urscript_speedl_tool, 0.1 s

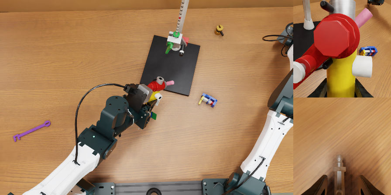R 610 901 566, 46 71 53, 76 0 -65, 37. L 16 749 246, 65 44 62, 74 -18 -65, 28. Camera 928, 0 95 32, 100 0 0

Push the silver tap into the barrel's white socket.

speedl(in_tool([-0.004, -0.002, -0.003, 0.00, 0.00, 0.00]), a=5) # right
rq_move(157) # right
speedl(in_tool([0.000, 0.000, 0.000, 0.00, 0.00, 0.00]), a=5) # left
rq_move(255) # left
